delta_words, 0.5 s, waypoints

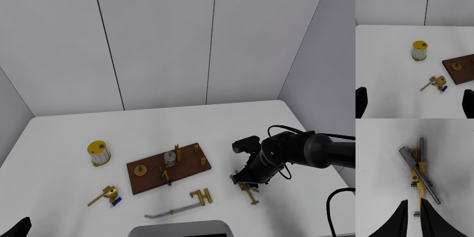R 206 558 318, -3 98 20, 96 -2 28, 12. L -316 363 124, -2 47 88, 100 -2 3, 100. Camera 635, -1 69 73, 100 1 0

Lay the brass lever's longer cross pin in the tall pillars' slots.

R right 20 down 17 near 20 tipnear 2 ccw 1 open 1 L right 0
